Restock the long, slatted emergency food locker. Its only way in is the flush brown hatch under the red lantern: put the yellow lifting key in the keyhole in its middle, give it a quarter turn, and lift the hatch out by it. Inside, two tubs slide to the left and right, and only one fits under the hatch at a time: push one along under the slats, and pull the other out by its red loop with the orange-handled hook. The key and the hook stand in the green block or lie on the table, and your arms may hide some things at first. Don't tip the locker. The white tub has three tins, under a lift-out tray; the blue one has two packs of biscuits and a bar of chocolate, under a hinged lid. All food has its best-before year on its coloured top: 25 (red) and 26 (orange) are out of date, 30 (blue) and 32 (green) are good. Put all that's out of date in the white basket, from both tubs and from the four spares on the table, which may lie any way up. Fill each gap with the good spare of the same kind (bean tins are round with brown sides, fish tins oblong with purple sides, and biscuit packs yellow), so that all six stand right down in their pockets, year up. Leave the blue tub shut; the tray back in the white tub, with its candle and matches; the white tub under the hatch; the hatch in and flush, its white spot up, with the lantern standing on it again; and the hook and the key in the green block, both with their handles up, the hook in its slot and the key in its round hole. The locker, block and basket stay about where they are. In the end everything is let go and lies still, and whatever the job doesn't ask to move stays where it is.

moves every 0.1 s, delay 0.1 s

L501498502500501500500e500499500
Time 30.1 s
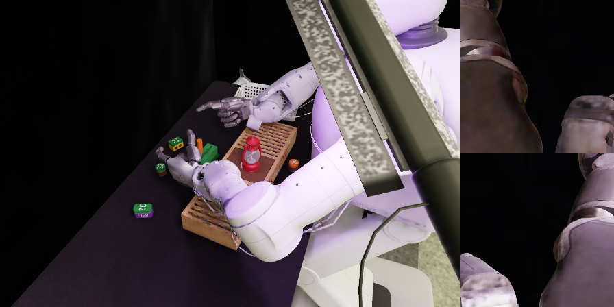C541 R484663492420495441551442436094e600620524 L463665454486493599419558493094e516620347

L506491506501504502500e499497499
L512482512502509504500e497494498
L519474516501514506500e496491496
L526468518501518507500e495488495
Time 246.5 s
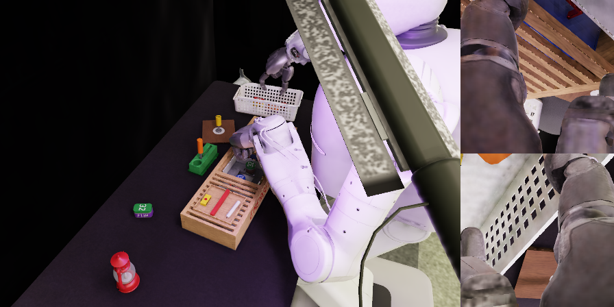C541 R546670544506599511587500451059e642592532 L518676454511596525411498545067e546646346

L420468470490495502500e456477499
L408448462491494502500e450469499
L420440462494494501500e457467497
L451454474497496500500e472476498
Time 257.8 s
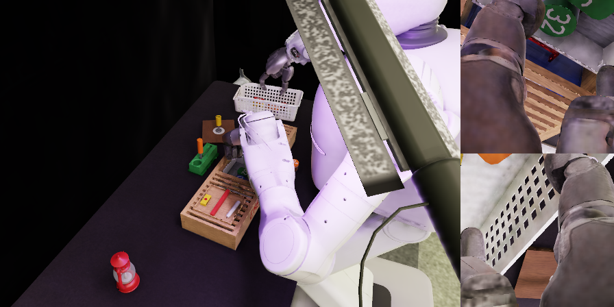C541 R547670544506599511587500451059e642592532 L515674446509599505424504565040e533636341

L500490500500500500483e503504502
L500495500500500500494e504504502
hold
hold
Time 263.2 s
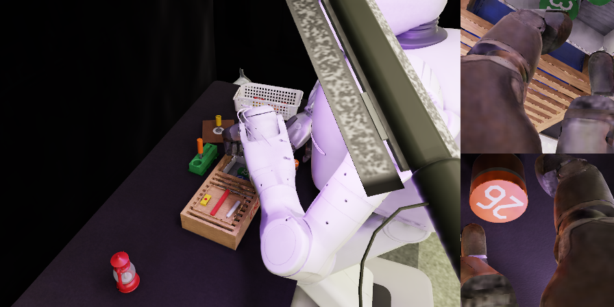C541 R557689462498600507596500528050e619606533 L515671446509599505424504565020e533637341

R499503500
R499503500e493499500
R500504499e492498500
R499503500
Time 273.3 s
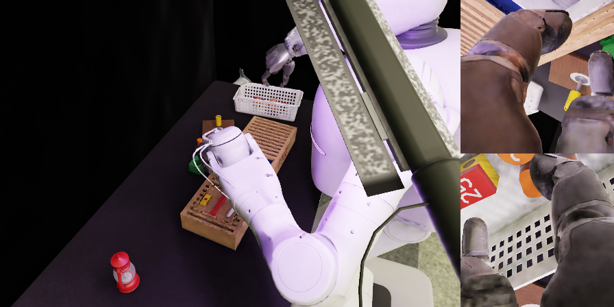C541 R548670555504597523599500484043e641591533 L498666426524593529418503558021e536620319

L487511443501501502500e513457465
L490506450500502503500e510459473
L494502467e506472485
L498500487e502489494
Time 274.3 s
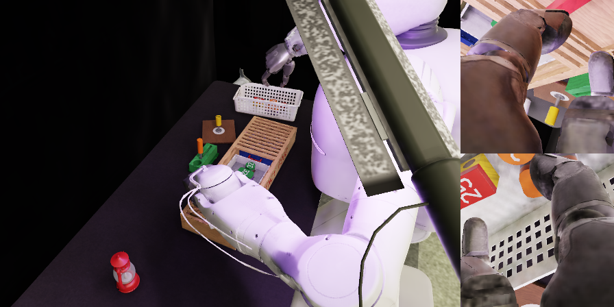C541 R548670555504597523599500484043e641591533 L494670406521593529419500559021e540606307

L509530511500501500500e501522509
L506515506e501512505
L501502502
hold
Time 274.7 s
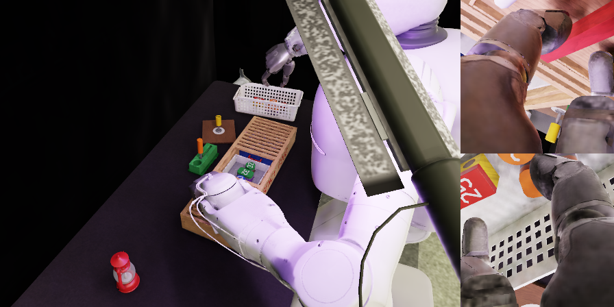C541 R548670555504597523599500484043e641591533 L496678409522593529420500560021e541611309

hold
hold
L500502499
L500504499
L500504500
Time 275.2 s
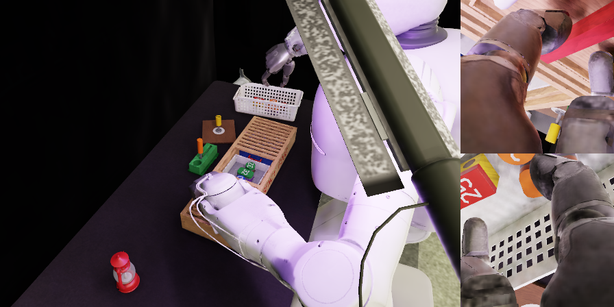C541 R548670555504597523599500484043e641591533 L496679408522593529420500560021e541612309

L500503501
L500503500
L500504500501501500500
L500502500
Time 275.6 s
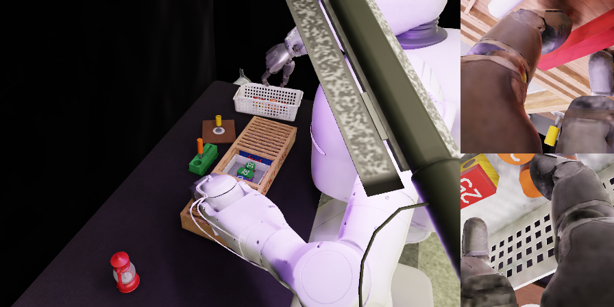C541 R548670555504597523599500484043e641591533 L496680409522593529420500560021e541612310

hold
L500500500
L500499500
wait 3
L500500499500500500490
L500500499500500500490
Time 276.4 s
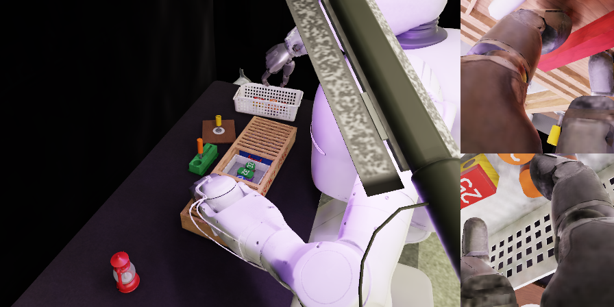C541 R548670555504597523599500484043e641591533 L496680408522593529420500560017e541613310

hold
hold
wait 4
L500501500
L500501500500500500489
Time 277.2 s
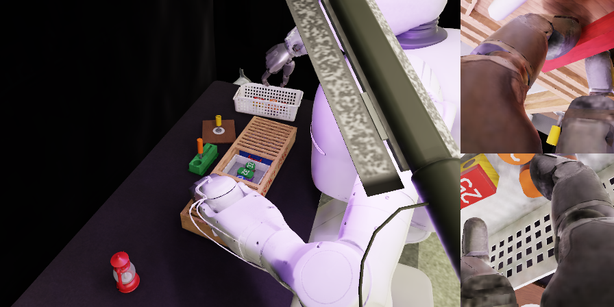C541 R548670555504597523599500484043e641591533 L496680408522593529420500560011e541612310

L500500500500500500489
L500500500500500500495
L500501500500500500495
L500501500500500500495
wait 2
L500496500
L500492500
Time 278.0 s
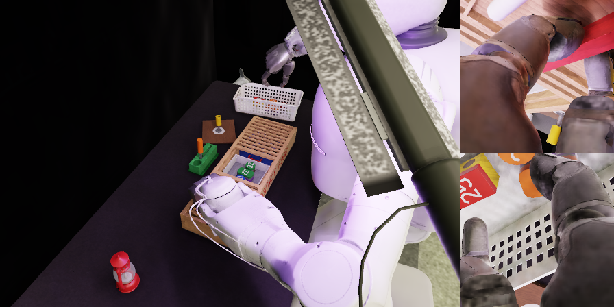C541 R548670555504597523599500484043e641591533 L497679409522593529420500561008e541612309

L499488500
L499486500
L499491500
L499497500
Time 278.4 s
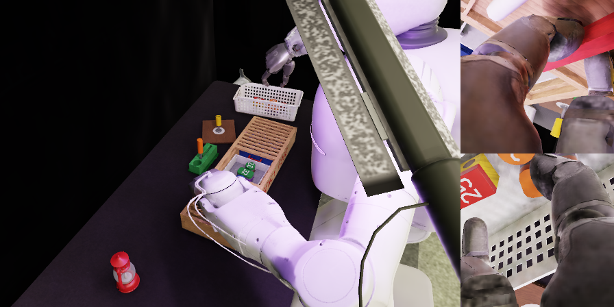C541 R548670555504597523599500484043e641591533 L497675409522593529420500561008e541610309

hold
hold
L503500512501499499495e497507505
L510498540501497498495e491523518
L518493561501497498495e485533530
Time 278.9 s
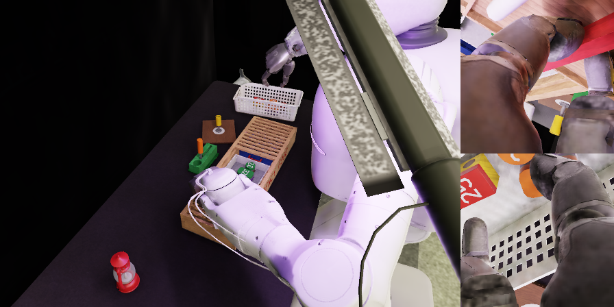C541 R548670555504597523599500484043e641591533 L498675416523593530419501558008e539613312

L517490552e486525527
L509494524e494510513
L502498505
hold
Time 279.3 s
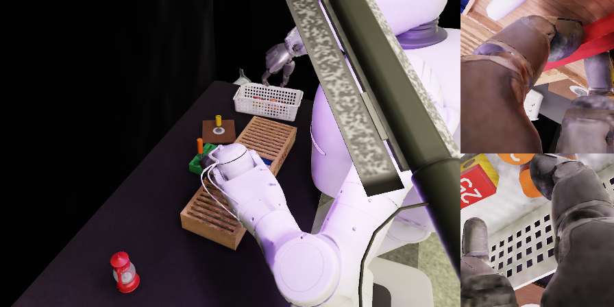C541 R548670555504597523599500484043e641591533 L503672429523592531418501558008e535622320

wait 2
L507505513e498508508
L524511541500501501496e491522528
L539512562500502503496e487530545
L534506553500503503496e489523540
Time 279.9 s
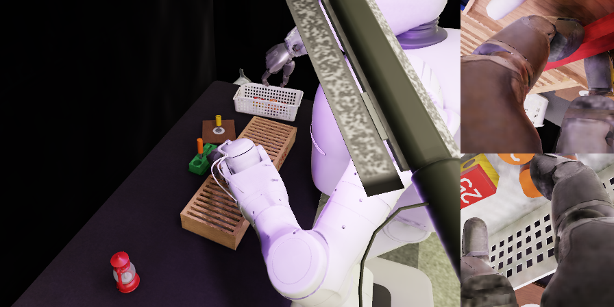C541 R548670555504597523599500484043e641591533 L512676443521593530419500558008e533626326

L516500524e495509519
L502499505
hold
hold
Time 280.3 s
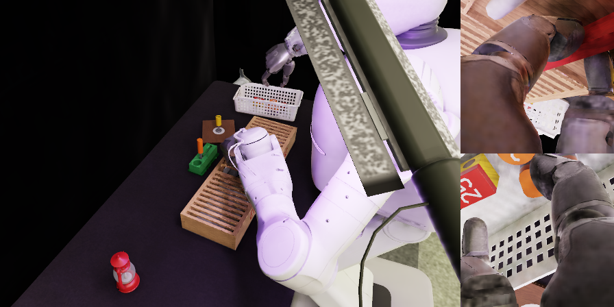C541 R548670555504597523599500484043e641591533 L516676449521593530420499560008e531631334

hold
L499506499498499503496e501502501
L498517498496498509496e502504503
L499518498496499509496e502504503
L500508500499500504496e501502502
hold
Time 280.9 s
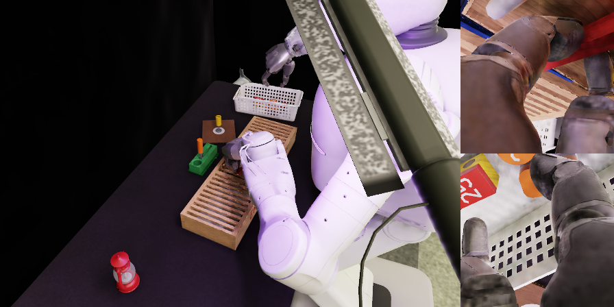C541 R548670555504597523599500484043e641591533 L515682448511596526419493559008e532632335

hold
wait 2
L500502500
L501503500
L501504500
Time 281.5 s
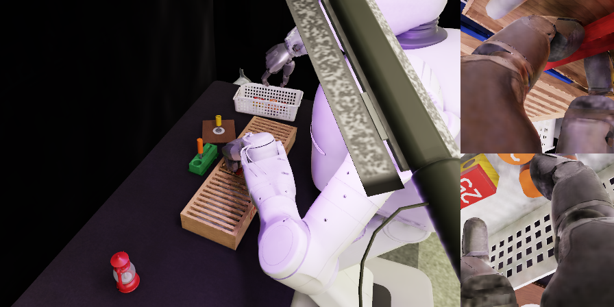C541 R548670555504597523599500484043e641591533 L515682448511596526419493559008e532632335

L500504500
L500503500e509508501
L502501501e510509501
L504501501
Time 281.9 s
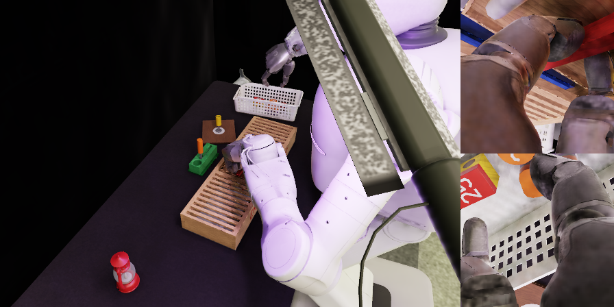C541 R548670555504597523599500484043e641591533 L515684448511596527419493559008e534634335

L503500502
L502500501
L503500501
L503500501e508507502
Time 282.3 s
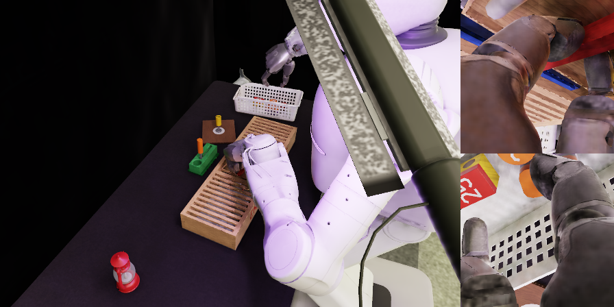C541 R548670555504597523599500484043e641591533 L516684449511596527419493559008e535635335

L504500502e509508502
L503500502
L501501500501500498496
L499503500502500496496
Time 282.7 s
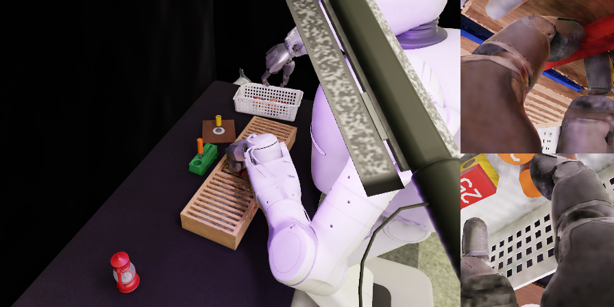C541 R548670555504597523599500484043e641591533 L517684449512596527419493559008e537636336

L499503500502500496496
L499503499502500496496
L499504499502500495496e507504499
L499504499502500496496e507505500
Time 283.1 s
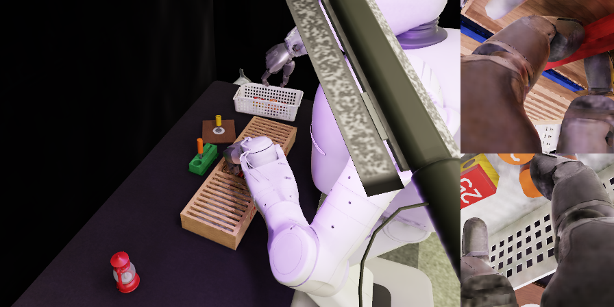C541 R548670555504597523599500484043e641591533 L516685450518593531419496559008e537637335

L500503499
L500500500
hold
hold
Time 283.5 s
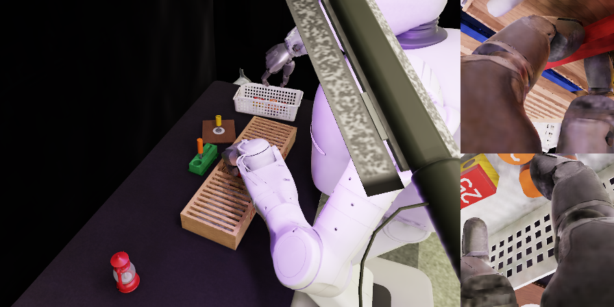C541 R548670555504597523599500484043e641591533 L516685450519593532419497559008e539638335

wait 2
L500502499
L500504499
L500505499
L500500500
hold
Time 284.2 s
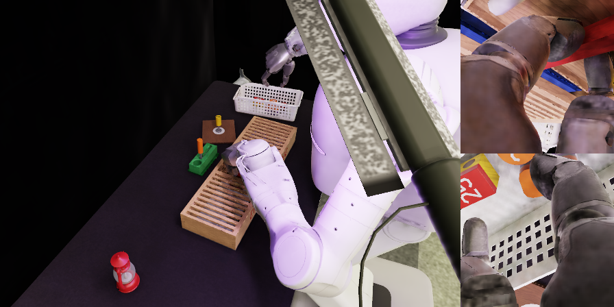C541 R548670555504597523599500484043e641591533 L516685450519593532419497559008e539638335

hold
hold
hold
L500499500
L500498500
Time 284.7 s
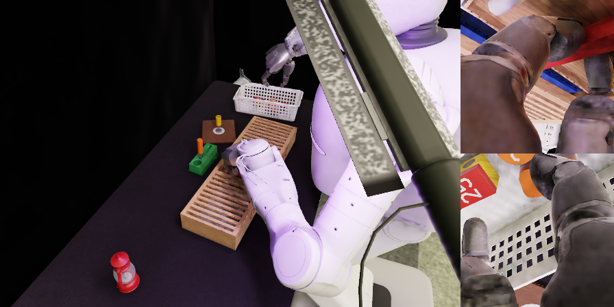C541 R548670555504597523599500484043e641591533 L516685450519593531419497559008e539638335

L501498499501498500496
L502498498501495500496
L501501499500497499496
L500503500
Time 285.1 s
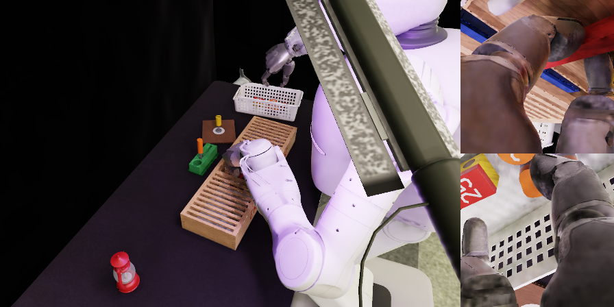C541 R548670555504597523599500484044e641591533 L517686449519593532417498555008e540638335

L499503501500500498496
L499503501499500497496e506506504
L499502500e506506504
L501502500
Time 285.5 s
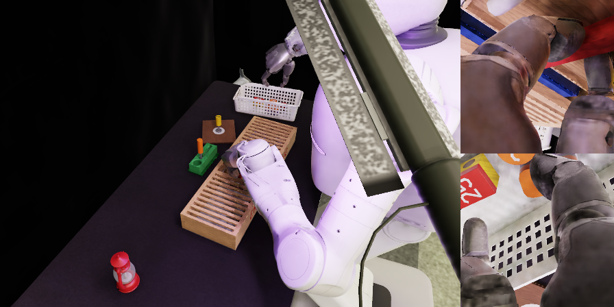C541 R548670555504597523599500484044e641591533 L517686449522592531417501556007e541639336

hold
L500500500
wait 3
L500500500500500500514
L500500500500500500513
L500499500500500500508
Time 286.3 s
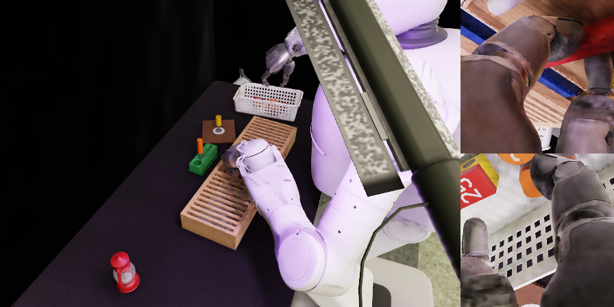C541 R548670555504597523599500484044e641591533 L517686449522593531417501556014e541640336

L500497500
L500487500
L499477500
L499476500
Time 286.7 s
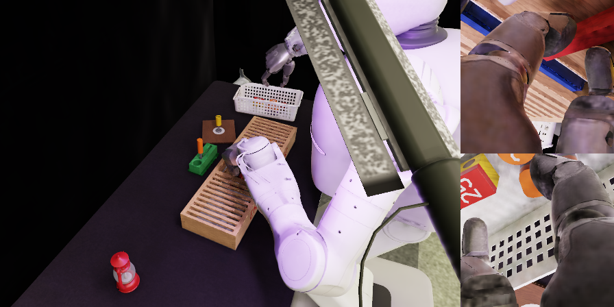C541 R548670555504597523599500484044e641591533 L517681449522593531417501556015e541639336

L499480500e504503501
L499489501e505504502
L500496501
hold
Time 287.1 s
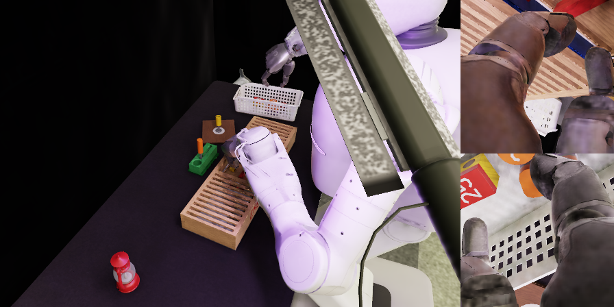C541 R548670555504597523599500484044e641591533 L517676449522593531417501556015e542639336

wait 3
L495501498e498498499
L482503491498502501500e493493496
L464504481496503502500e485487493
L447501471495503502500e481480490
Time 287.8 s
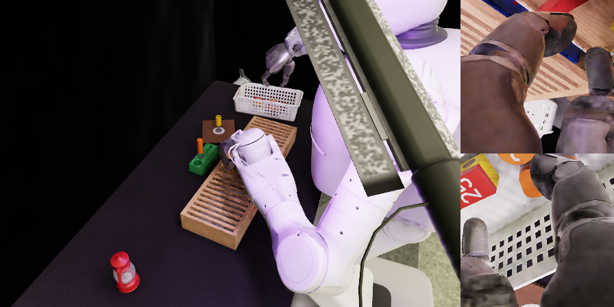C541 R548670555504597523599500484044e641591533 L509677445522594528418502558015e538636334

L434495461495502502500e478474487
L426484452496501501500e478469484
L424473444e480466483
L427461440e484465483
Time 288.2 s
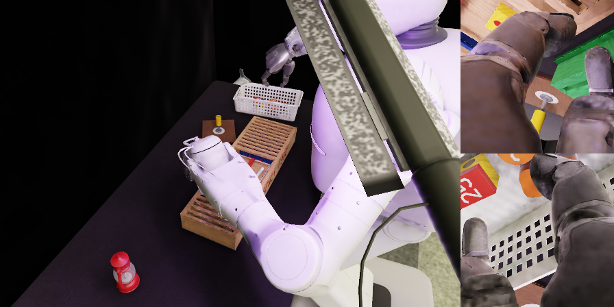C541 R548670555504597523599500484044e641591533 L479672426521595522420504560015e530625328

L434452439501498500500e488466484
L446448443503497500500e492469485
L459450450504497500500e495473487
L472459462503497500500e497480490
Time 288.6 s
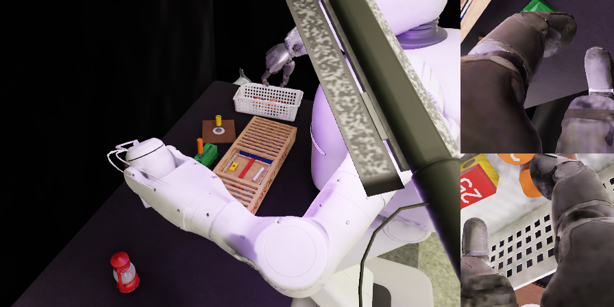C541 R548670555504597523599500484044e641591533 L456651402521594526418502557015e526613322

L484475477502498501500e499488494
L494491492e500496498
L499498499
hold
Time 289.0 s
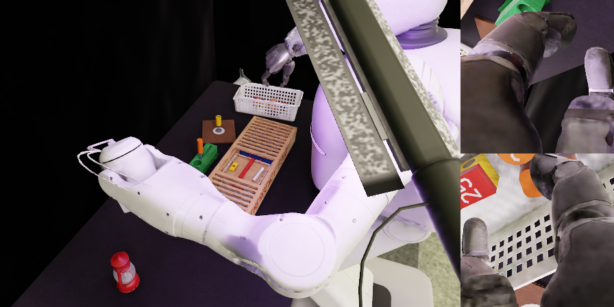C541 R548670555504597523599500484044e641592533 L452645396520594528417501556015e525609320

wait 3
R496502500499500501500e497503501
R482505497495499502500e487511502
R465507492491496504500e473518504
R449504488489493506500e460520505
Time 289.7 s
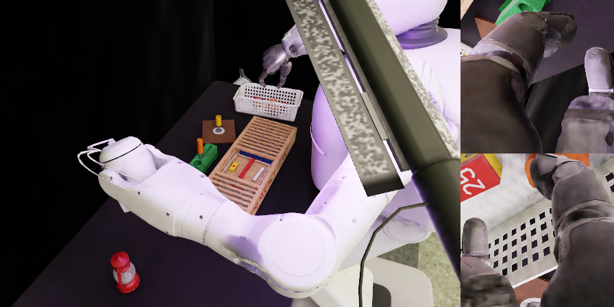C541 R541672554501599517599502487044e634595534 L452645397520594528417501556015e525609320

R439497486490490506500e450516504
R436488485493488505500e445509502
R440480487496488504500e447501499
R452478490498490503500e456495497
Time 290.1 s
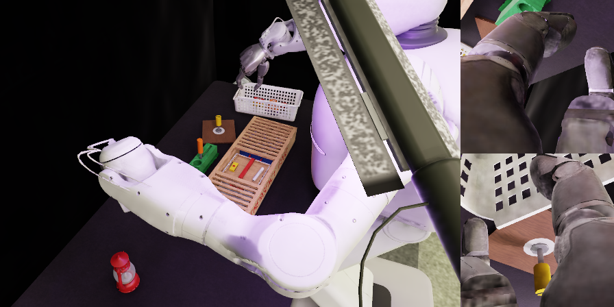C541 R516668549492600505600508502044e616600535 L452645397520594528417501556015e525609320

R470484493500494502500e473494498
R488493497e490497499
R498499499
hold
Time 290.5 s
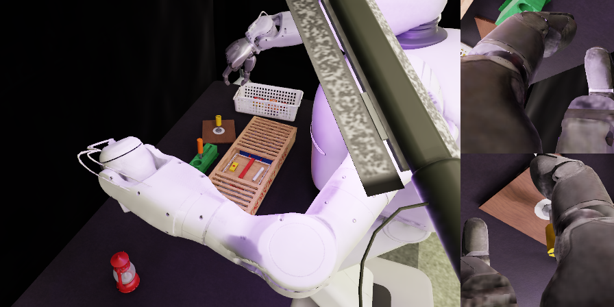C541 R508664547490599504599510507044e606598534 L452645397520594528417501556015e525609320

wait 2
R493504488501498500500e494500499
R478512458504493498500e479500495
R466519426509488496500e463498491
R466520413513485496500e456495487
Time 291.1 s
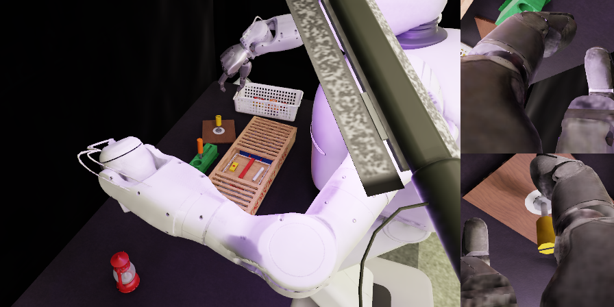C541 R500669531493599510598505517044e600598532 L452645397520594528417501556015e525609320

R476516422513485498500e460492486
R488510449510490499500e474493489
R496504481505496500500e490497495
R499501498
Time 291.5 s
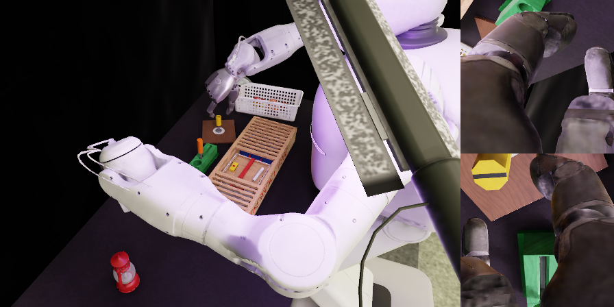C541 R493674508493597523595500531044e588596528 L452645397520594528417501556015e525609320

hold
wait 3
R498509503e497504498
R496527507e491513493
R497532507500501500500e491515492
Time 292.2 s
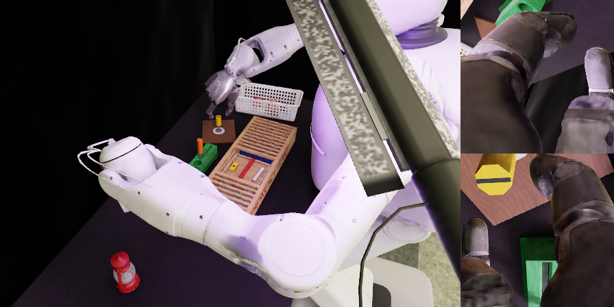C541 R492679511492597523595501531044e587597527 L452645397520594528417501556015e525609320

R499517503e495508495
R499503500
hold
hold
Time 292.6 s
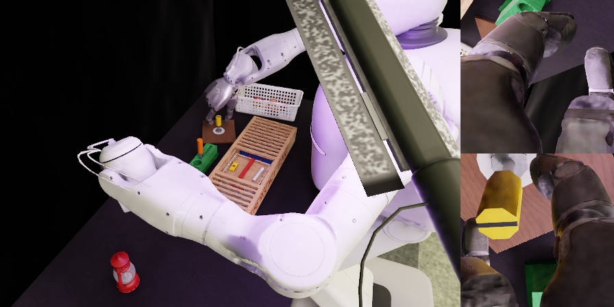C541 R492683511492597523595500531044e585600526 L452645397520594528417501556015e525609320

hold
R500500499499500500483
R500500500499500500483
R500501500500500499492
hold
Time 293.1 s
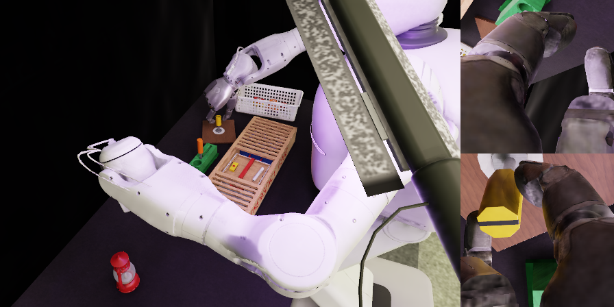C541 R492683511492597523595500530028e585600526 L452645397520594528417501556015e525609320

hold
hold
R500500500500500500473
R500500500500500500473
